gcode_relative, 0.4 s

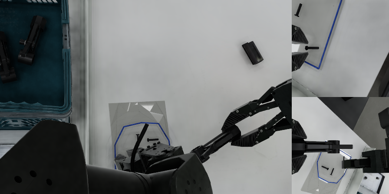R 421 -179 123, -29 58 -76, 86 50 6, 30. L 389 26 19, 22 10 -97, -39 92 0, 15. Camera 295 193 846, 26 -25 -93, -6 -97 24

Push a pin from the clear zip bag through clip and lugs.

T1 G91 G1 X0.0 Y0.0 Z0.0 A0.0 B0.0 C0.0 S0.0
T2 G91 G1 X1.0 Y-1.4 Z1.0 A0.0 B-0.2 C0.0 S0.0
